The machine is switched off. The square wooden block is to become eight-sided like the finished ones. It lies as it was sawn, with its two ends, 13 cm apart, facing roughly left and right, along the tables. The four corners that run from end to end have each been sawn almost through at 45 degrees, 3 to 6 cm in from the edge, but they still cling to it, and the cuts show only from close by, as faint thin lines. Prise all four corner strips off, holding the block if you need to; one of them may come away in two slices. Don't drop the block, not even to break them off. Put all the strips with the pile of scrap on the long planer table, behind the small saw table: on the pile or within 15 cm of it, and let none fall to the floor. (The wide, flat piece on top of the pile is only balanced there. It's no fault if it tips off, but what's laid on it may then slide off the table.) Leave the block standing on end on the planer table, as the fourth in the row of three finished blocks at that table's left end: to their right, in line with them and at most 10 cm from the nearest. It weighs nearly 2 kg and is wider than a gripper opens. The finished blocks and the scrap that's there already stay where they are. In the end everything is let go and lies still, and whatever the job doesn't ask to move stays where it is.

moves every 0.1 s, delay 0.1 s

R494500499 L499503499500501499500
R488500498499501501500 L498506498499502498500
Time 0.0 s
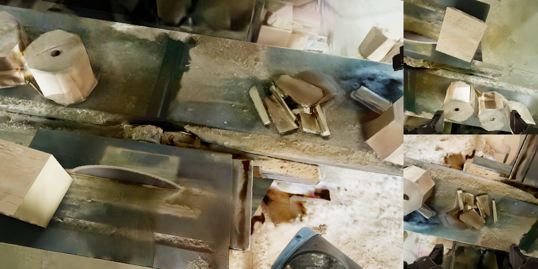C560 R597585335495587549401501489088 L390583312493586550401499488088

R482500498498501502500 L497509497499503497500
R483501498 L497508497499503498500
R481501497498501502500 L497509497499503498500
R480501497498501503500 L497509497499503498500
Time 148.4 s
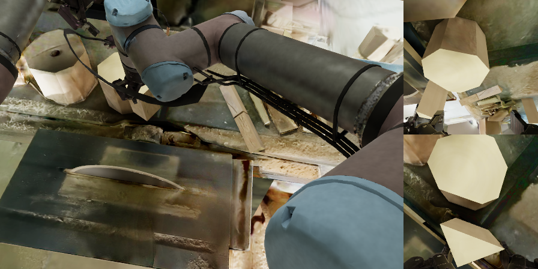C560 R473653364496598517586494551065 L446636409571564471538500593088

R509494499
R508494499
R508495499
R507495499
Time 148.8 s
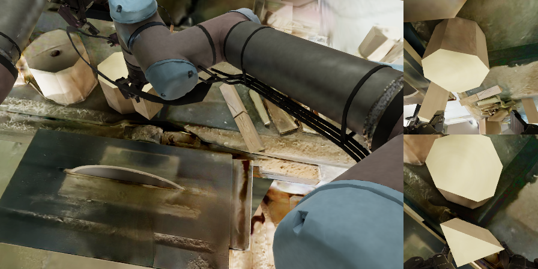C560 R475651364496598517586494551065 L446636409571564471538500593088

R507495499
R506496499
R505497499
R505497499
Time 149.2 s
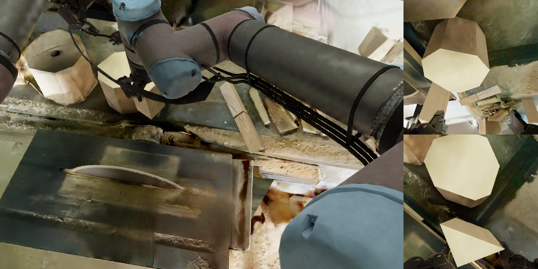C560 R477650364496598517586494551065 L446636409571564471538500593088

R504498499
R504498499
R504498499
R504498499
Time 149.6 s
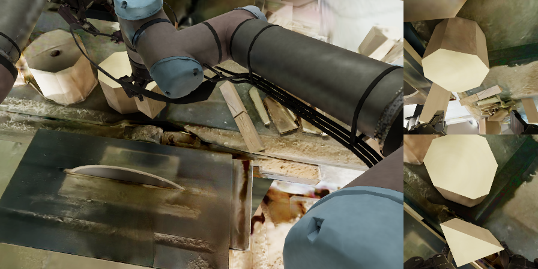C560 R477649364496598517586494551065 L446636409571564471538500593088

R504498500
R504498500
R504498500
R504498500
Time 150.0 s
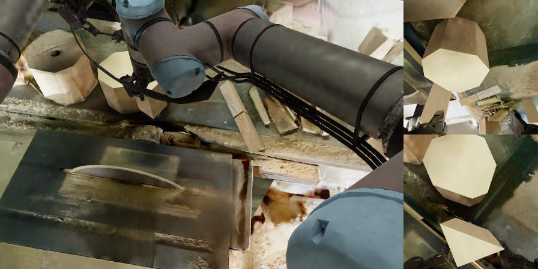C560 R478649364496598517586494551065 L446636409571564471538500593088

R504498499
R504498499
R504498499
R503499499
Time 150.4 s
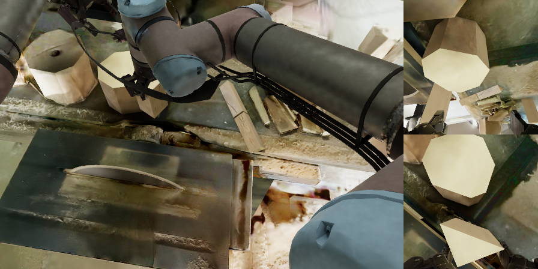C560 R479648364496598517586494551065 L446636409571564471538500593088

R502499500
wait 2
R509502511499503500490
R531505540498511501490
R565511579497523501490
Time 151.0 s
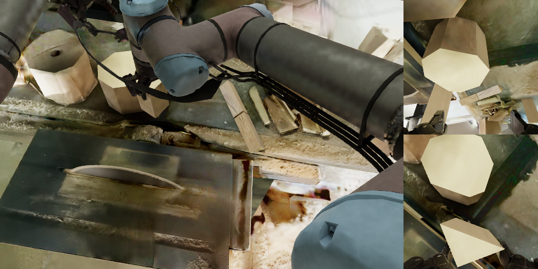C560 R480648364496599517586495551065 L446636409571564471538500593088

R608519617495536502490
R596517602496532502490
R575514576497524502490
R601518585497529502490
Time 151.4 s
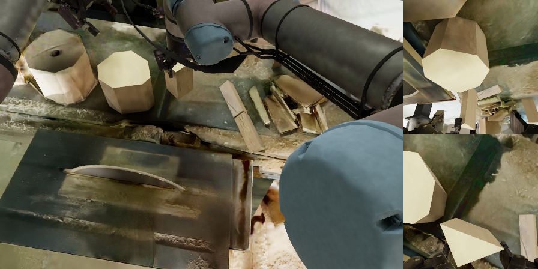C560 R499651386499599514595497530065 L446636409571564471538500593088

R579514563498522502490
R619520583497532502490
R596517564497525502490
R624521572496531502490
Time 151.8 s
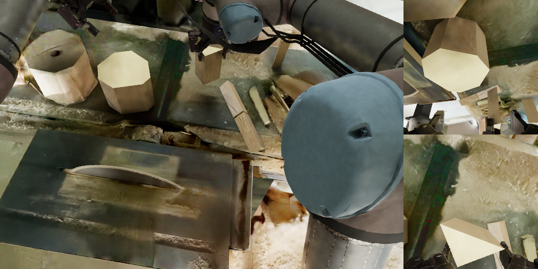C560 R520654404500599512600499509065 L446636409571564471538500593088

R596517553497523502490
R607519552497525502490
R593516542498522502490
R570513530499516501490
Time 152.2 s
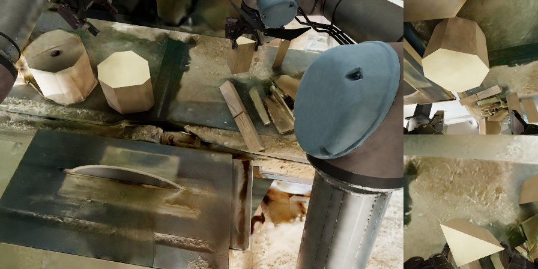C560 R546658418501600510599501488065 L446636409571564471538500593088

R546509519499511501490
R525506510499506500490
R512503505500503500490
R505502503
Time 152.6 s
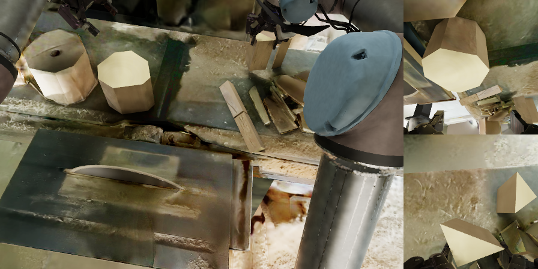C560 R559660424501600509597501477065 L446636409571564471538500593088

R502502501
R501501501
hold
hold
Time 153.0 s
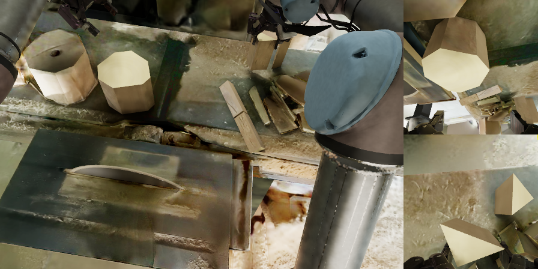C560 R560661424501600509597501476065 L446636409571564471538500593088

hold
R499504499
R499507499
R499510499
R499512500
R499513500
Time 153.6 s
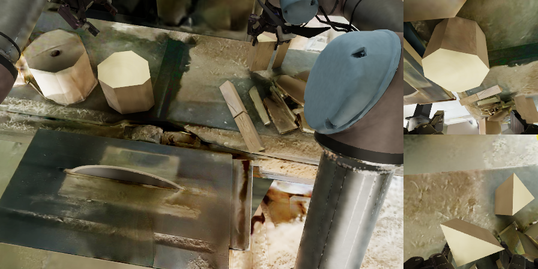C560 R561662424501600509597501476065 L446636409571564471538500593088

R499514500
R499513500
R499513500
R499511499
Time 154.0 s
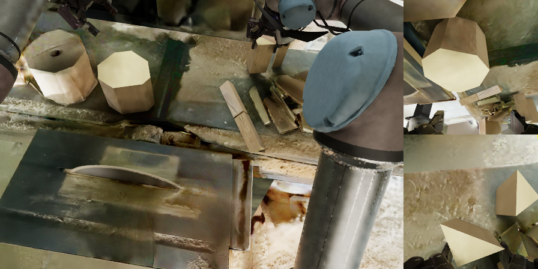C560 R561665425501600509597501476065 L446636409571564471538500593088

R499509499
R499507499
R499505500
R499503500
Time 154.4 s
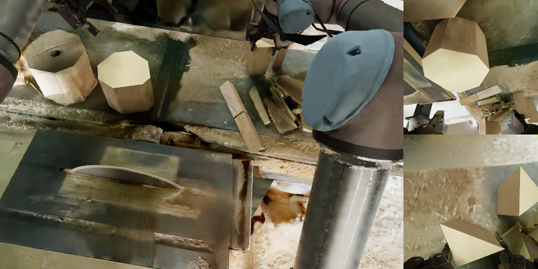C560 R561668424501600509597501476065 L446636409571564471538500593088

R499502500
R499501500499500500522
R499501499499500500522
R499500499499500500522
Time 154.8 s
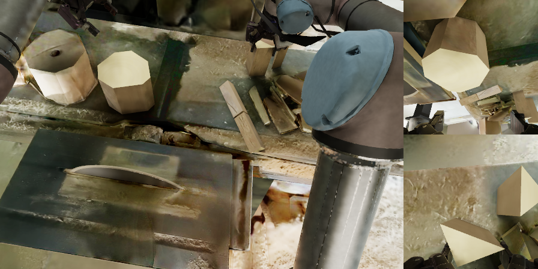C560 R561668425501600509597501476065 L446636409571564471538500593088

R499500499500500500522
R499500500500500500520
hold
hold
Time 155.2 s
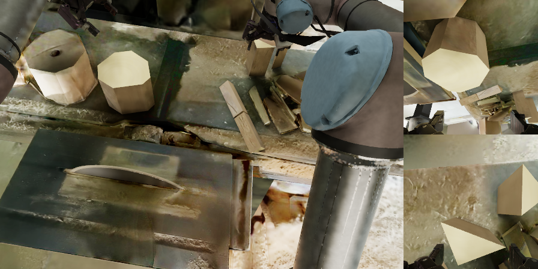C560 R560669424501600508597501476087 L446636409571564471538500593088

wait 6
R501495500
R501492500
R501477500
R500464500
R500453500
R500446499
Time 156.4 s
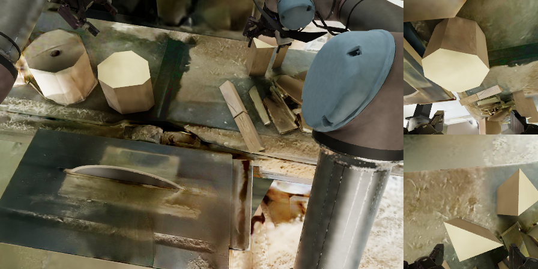C560 R560664425501600509597501476087 L446636409571564471538500593088

R500443499
R500441499
R501451499
R501461499
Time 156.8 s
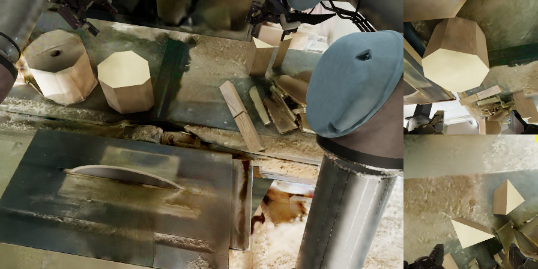C560 R560652425501600509597501476087 L446636409571564471538500593088

R501474499
R500484499
R500491500
R500495500
